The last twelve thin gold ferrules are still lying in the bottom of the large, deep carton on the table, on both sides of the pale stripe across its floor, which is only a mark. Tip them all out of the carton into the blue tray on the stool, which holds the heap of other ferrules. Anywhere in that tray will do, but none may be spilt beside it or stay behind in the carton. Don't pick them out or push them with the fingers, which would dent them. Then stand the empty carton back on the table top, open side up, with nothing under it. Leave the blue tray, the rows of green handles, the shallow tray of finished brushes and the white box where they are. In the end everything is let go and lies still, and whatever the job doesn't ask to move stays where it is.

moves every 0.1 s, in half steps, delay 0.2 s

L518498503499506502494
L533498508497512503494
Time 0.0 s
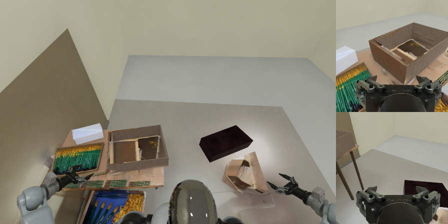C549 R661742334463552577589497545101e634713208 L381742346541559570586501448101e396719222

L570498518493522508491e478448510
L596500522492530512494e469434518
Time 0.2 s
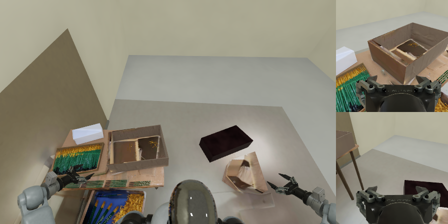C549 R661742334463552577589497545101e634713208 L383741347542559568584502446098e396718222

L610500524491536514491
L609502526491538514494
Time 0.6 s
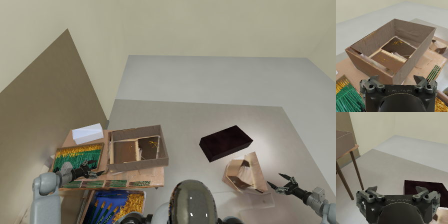C549 R661742334463552577589497545101e634713208 L402741351550567555571505429088e390709228

L610516522489536513491e466444573
L610516524491536514494
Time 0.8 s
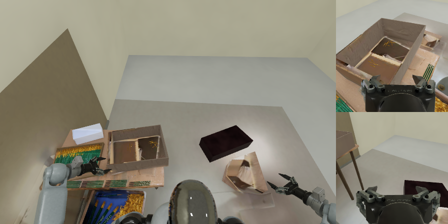C549 R661742334463552577589497545101e634713208 L413742354554571546560505420083e386705234

L608520523491536514491
L606524523491536514493
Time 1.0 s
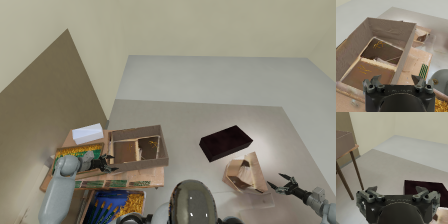C549 R661742334463552577589497545101e634713208 L424744357555575536549505413078e383699242

L602528522490534512491
L600530521490532512494
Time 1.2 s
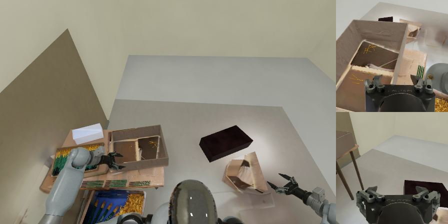C549 R661742334463552577589497545101e634713208 L436746359555579526537505407073e380696253

L572524517493524510491
L547516511496516507494
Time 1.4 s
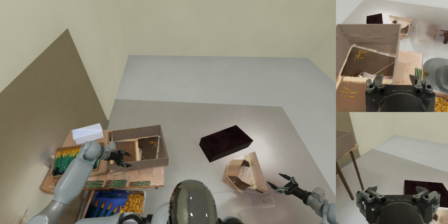C549 R661742334463552577589497545101e634713208 L446748362555582517525503403068e379693265

L517510505497506503500
L504506501
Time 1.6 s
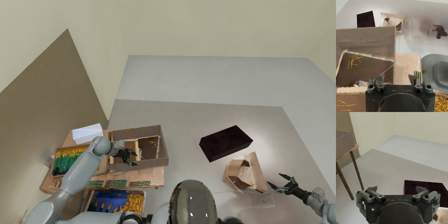C549 R661742334463552577589497545101e634713208 L453750363553584511517502401063e379691273

L496504501
hold
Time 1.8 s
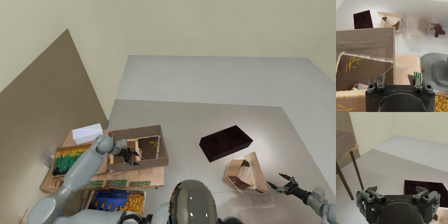C549 R661742334463552577589497545101e634713208 L455751364553585509515501401062e380690276

hold
hold
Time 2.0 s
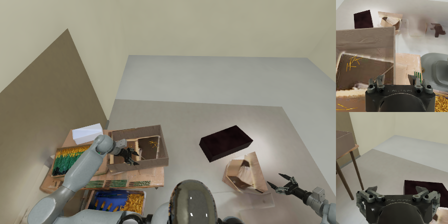C549 R661742334463552577589497545101e634713208 L455751364553585509515501401062e380690276

hold
hold
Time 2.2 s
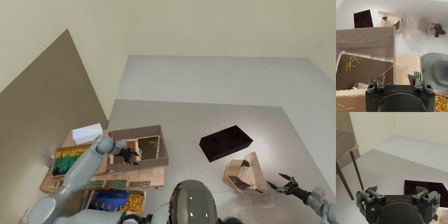C549 R661742334463552577589497545101e634713208 L455751364552585509515501401062e380690276

L506512500
L513522500
L525544500500500500485
L535560501501500498485
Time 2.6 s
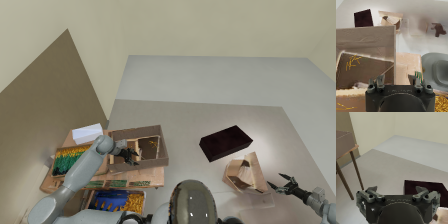C549 R661742334463552577589497545101e634713208 L455753364552585509516501401062e380690276

L539564497500502500471
L536558499500502500479
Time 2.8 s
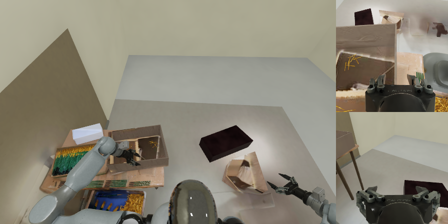C549 R661742334463552577589497545101e634713208 L458758364552585510517501401053e380691278

L528538498501502498481
L517524499500500500490
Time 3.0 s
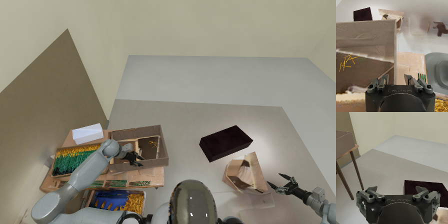C549 R661742334463552577589497545101e634713208 L461765365552585510516501401037e380691280

L510508503500500500473
L505502497500500500476
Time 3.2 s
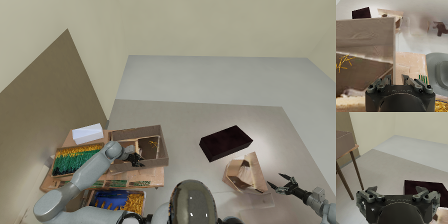C549 R661742334463552577589497545101e634713208 L463768364552585509516501401028e380691281

L502498501500500500487
L500498500
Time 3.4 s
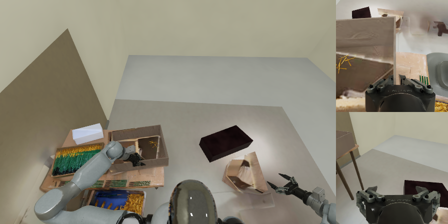C549 R661742334463552577589497545101e634713208 L464769364552585510516501401008e380691282

hold
hold
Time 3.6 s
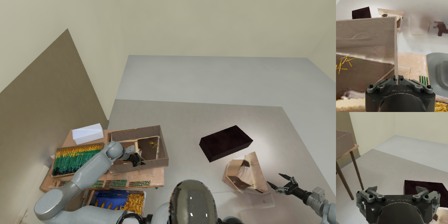C549 R661742334463552577589497545101e634713208 L464769364552585510516501401003e380691282

hold
hold
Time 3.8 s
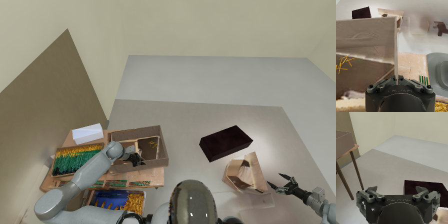C549 R661742334463552577589497545101e634713208 L464769364552585510516501401003e380691282

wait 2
L502490501
L502480501
L485460500510506509498
L470442503519510521498
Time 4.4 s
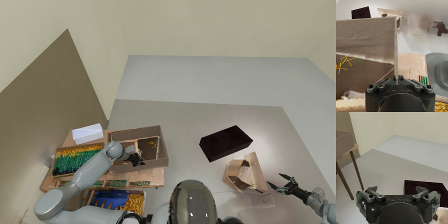C549 R661742334463552577589497545101e634713208 L464769364552585509516501401003e380691282

L467436504524512524498
L469442499523514526498
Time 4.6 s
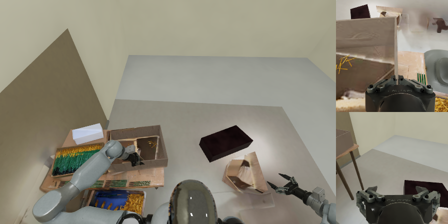C549 R661742334463552577589497545101e634713208 L462764363547587510513505401003e380690280

L477458501517510520498
L486472504513506512498
